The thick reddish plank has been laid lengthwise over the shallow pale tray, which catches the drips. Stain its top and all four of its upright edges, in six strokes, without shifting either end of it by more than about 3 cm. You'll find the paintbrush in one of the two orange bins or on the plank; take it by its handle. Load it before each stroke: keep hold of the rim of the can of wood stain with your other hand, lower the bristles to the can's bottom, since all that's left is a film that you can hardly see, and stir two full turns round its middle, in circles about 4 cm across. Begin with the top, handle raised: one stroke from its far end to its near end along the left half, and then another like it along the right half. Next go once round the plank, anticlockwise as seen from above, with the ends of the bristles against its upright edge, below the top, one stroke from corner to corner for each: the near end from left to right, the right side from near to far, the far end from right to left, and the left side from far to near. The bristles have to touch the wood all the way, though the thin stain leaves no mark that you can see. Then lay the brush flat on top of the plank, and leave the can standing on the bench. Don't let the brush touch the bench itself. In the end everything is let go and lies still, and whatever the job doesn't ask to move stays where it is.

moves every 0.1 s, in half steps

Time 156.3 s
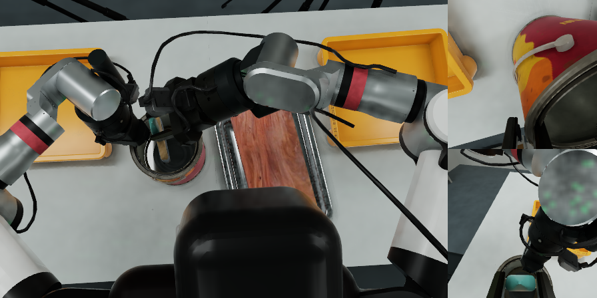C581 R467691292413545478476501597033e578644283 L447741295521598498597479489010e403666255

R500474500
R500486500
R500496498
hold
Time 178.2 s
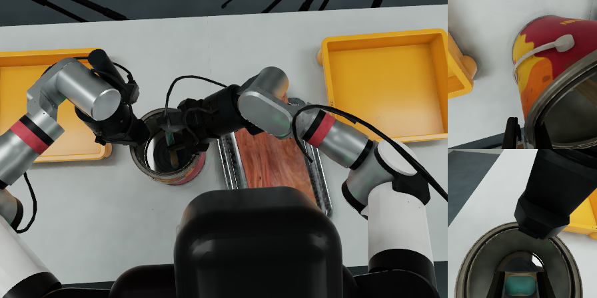C581 R469732293415549479477501597033e571685268 L447741295521598498597479489010e403666255

R489490489
R492484495500500506490
R494474498499500510490
R496470498497500512490
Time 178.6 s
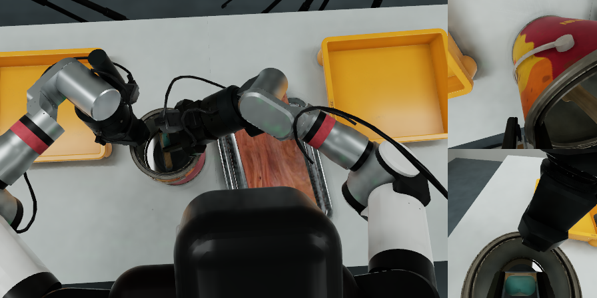C581 R467728292413544479476501597033e571686268 L447741295521598498597479489010e403666255

R498470498497500510490
R498472498497500510490
R498480498497500508490
R500482498498500506490
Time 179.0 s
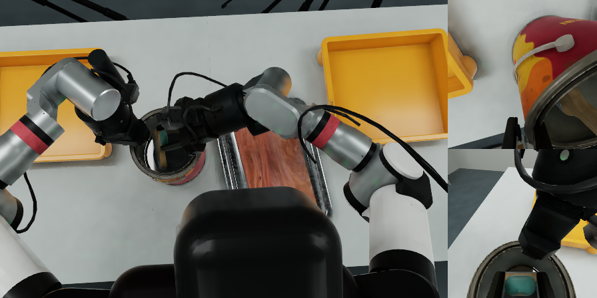C581 R466723292410538478477501597033e572686267 L447741295521598498597479489010e403666255

R498474498497500508490
R498470498499500510490
R498472498499500510490
R498472500497500510490
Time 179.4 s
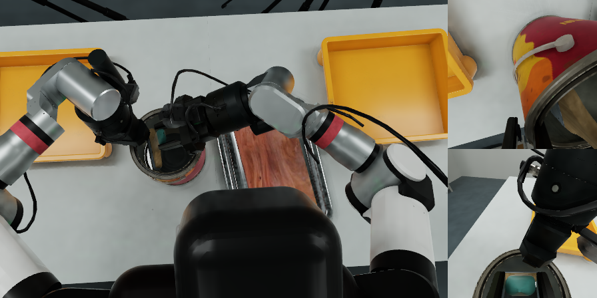C581 R466717292408532478476501597033e573687267 L447741295521598498597479489010e403666255

R498480500497500508490
R500484498497500516490
R502482498494500526490
R504484500490502529490
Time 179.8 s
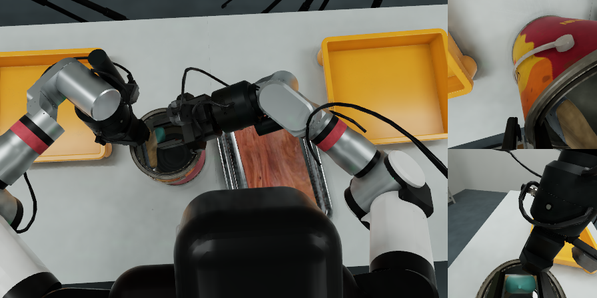C581 R466712292405518477476500597033e573690264 L447741295521598498597479489010e403666255

R502482500490500529490
R502484500490500529490
R504482500490500531490
R504484500490502529490
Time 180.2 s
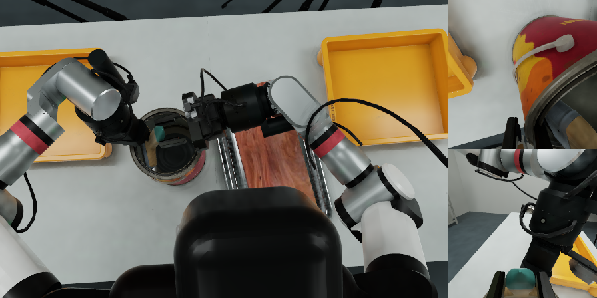C581 R467709292403496476476500597033e571695259 L447741295521598498597479489010e403666255

R502482500490502529490
R500476500495500512490
R496470500501500492490
R494466498507498484490
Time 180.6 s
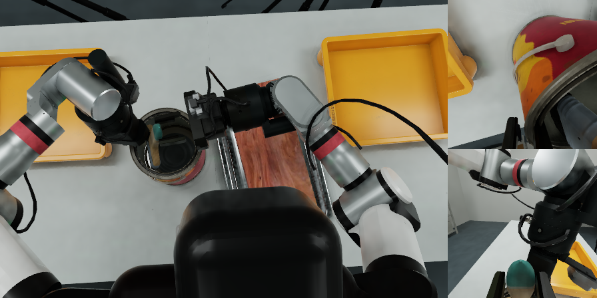C581 R467704292403492477477502597033e571695258 L447741295521598498597479489010e403666255

R494468496507498484490
R496476498505500488490
R498476498505500486490
R498476496505498484490
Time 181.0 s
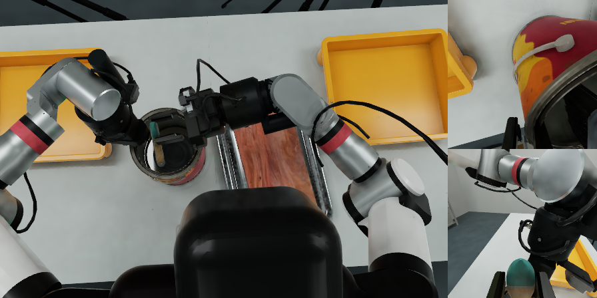C581 R466699292403502477477502597033e574691262 L447741295521598498597479489010e403666255

R496470496507498484490
R496472498507498482490
R496478498507498486490
R496478498505500486490
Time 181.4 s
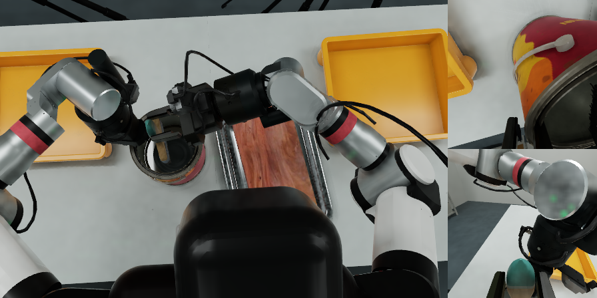C581 R465694292404514477477501597033e576684268 L447741295521598498597479489010e403666255

R498478496503500484490
R496470498507498484490
R496472498507498482490
R498478498505498486490
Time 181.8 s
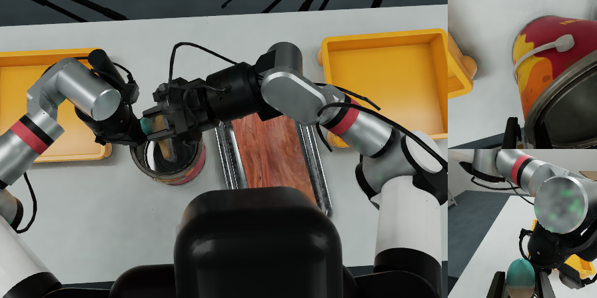C581 R465688292406525477477502597033e576678273 L447741295521598498597479489010e403666255

R500490498504498494490
hold
hold
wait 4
R509500521506498494490e501480510
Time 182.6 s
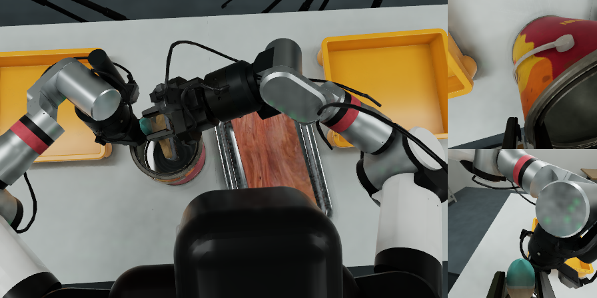C581 R465688292407528476475500597033e576674274 L447741295521598498597479489010e403666255

R532496566523494487490e504440530
R551478608535494484490e507410539
R548470597529496488490e506420530
R521478545514500495490e501462514
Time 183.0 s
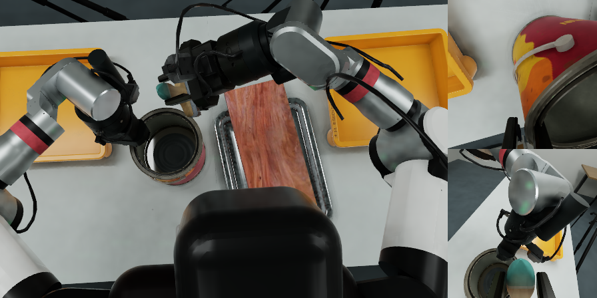C581 R473685308411540479471484594033e577662280 L447741295521598498597479489010e403666255

R503496508
hold
hold
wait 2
R499514512498502500490e494504500
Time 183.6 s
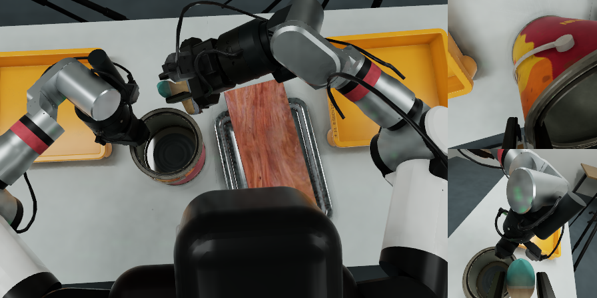C581 R474685309411540480471483594033e577662280 L447741295521598498597479489010e403666255

R495556540496510500490e484518497
R496612568496520498490e474534494
R507658577497524492490e469546490
R519674571499524486490e467546488
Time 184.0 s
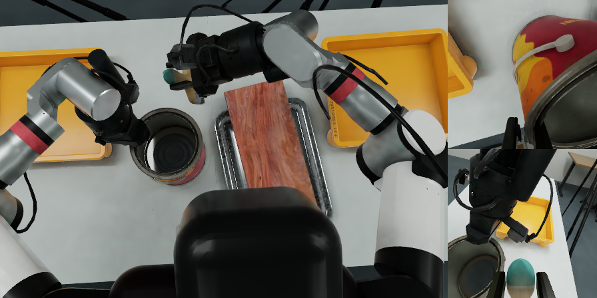C581 R474708323410543492484484597033e572668279 L447741295521598498597479489010e403666255

R527658552501520484490e471540486
R522606528501512488490e483528489
R511544509500506496490e494512496
R502508502
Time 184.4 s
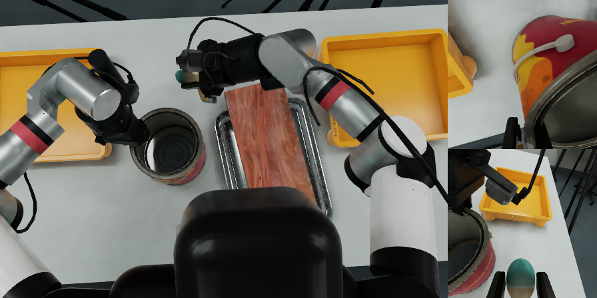C581 R477726329412548500491484598033e568673277 L447741295521598498597479489010e403666255

hold
hold
hold
R506512500498498500490
R514520505
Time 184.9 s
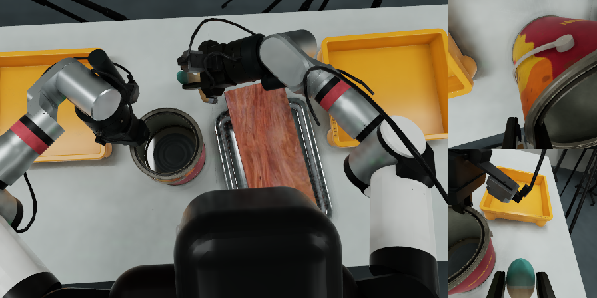C581 R478727329412548499490484598033e568673277 L447741295521598498597479489010e403666255

R515522509496498500490
R515522509
R509516509498498500490
R511510509496496496490
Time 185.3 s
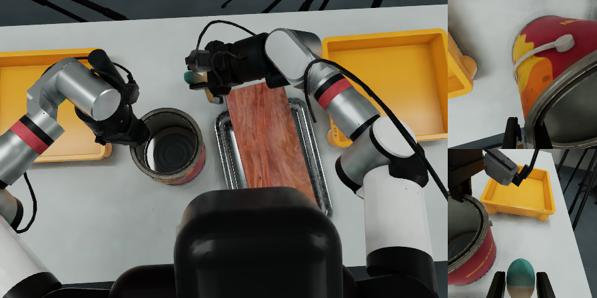C581 R482732330413549496488487598033e565674277 L447741295521598498597479489010e403666255

R511504509493496491490
R508498497494496494490
R507498480
R508500470496496498490
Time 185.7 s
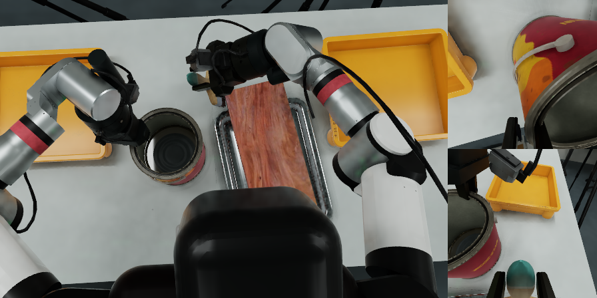C581 R483732328415552492485491598033e564672278 L447741295521598498597479489010e403666255

R508504468494496498490
R508502470
R508502470496496498490
R507502478
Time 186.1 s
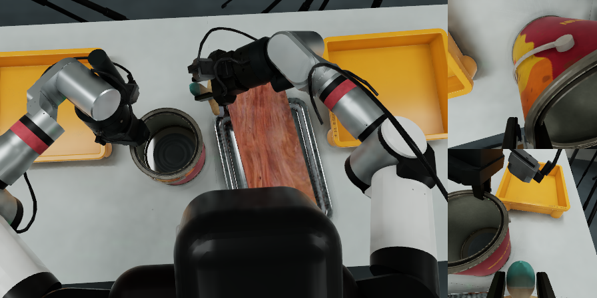C581 R484732322416552489483494598033e569673277 L447741295521598498597479489010e403666255

R505500480
R508502476498498500490
R510502471496496498490
R510502471
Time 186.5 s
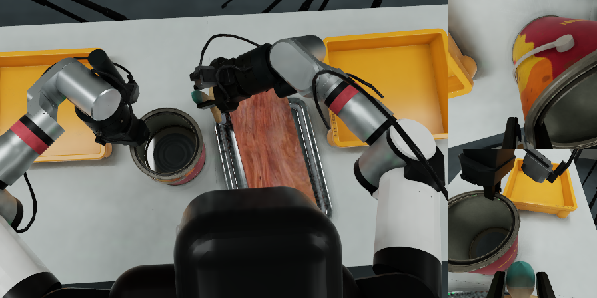C581 R486732317416553486482496598033e573674276 L447741295521598498597479489010e403666255

R510500471498496498490
R510502471
R508502476498498500490
R510504477498498500490
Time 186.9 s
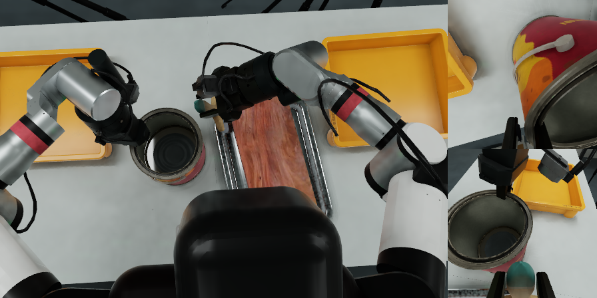C581 R487732312417553484480497598033e578674274 L447741295521598498597479489010e403666255

R510502473498498498490
R510500471
R510502471498496498490
R510502473
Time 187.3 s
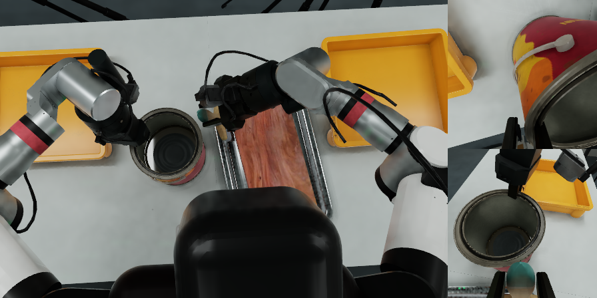C581 R489732306417553482478499598033e582674273 L447741295521598498597479489010e403666255

R510502471
R510502473
R510502473498498498490
R508502472
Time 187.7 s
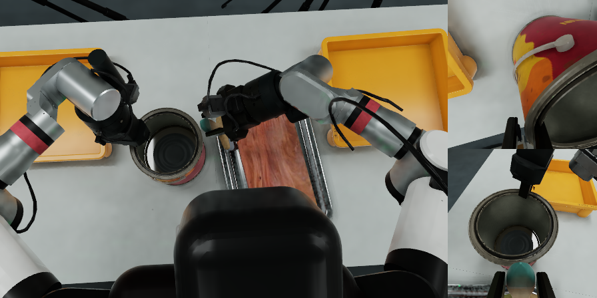C581 R491731301418554481477500597033e586674271 L447741295521598498597479489010e403666255

R508502470
R510502471
R510502471500498498490
R510502471
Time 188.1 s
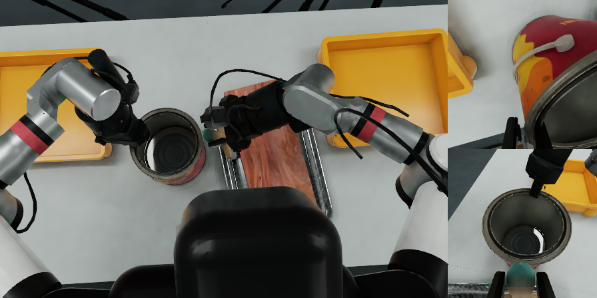C581 R492731295418554480477500597033e590674269 L447741295521598498597479489010e403666255

R510502471
R507502482
R505502482500498498490
R508502476
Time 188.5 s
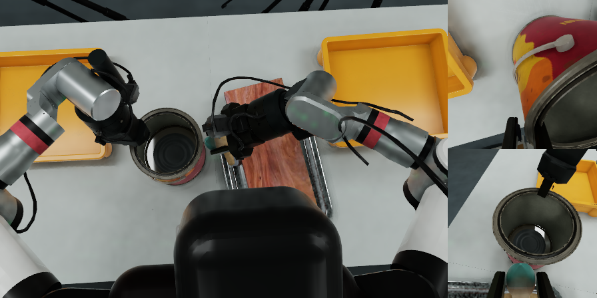C581 R493731291419555480476500597033e593673268 L447741295521598498597479489010e403666255

R510502471
R510502471
R508502470
R508502470
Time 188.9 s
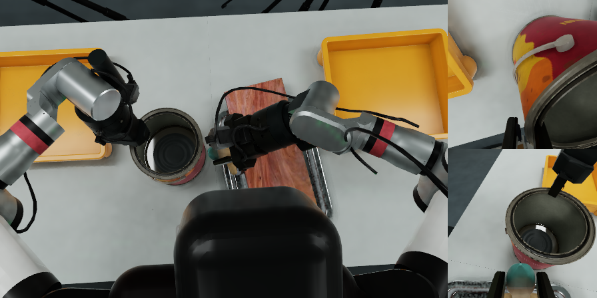C581 R495732285419555480476500597033e597673265 L447741295521598498597479489010e403666255

R508502470500498498490
R507502480
R507500480
R508500474
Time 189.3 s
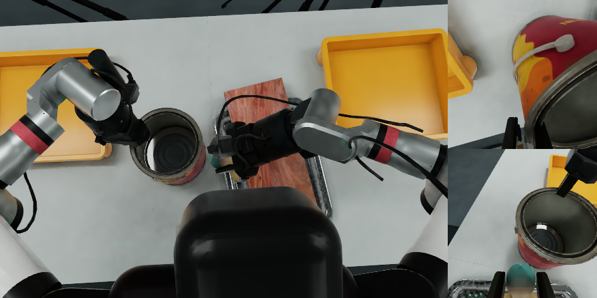C581 R496731280419555479475500597033e600672264 L447741295521598498597479489010e403666255

R508502468
R508502470
R508502472
R508502470
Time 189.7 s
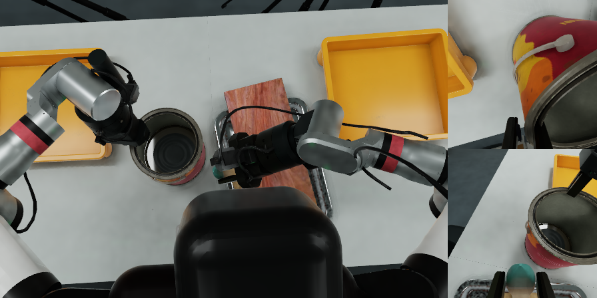C581 R498732274419556479475500597033e602671262 L447741295521598498597479489010e403666255

R510502471
R507502478
R507502480500500498490
R508500474
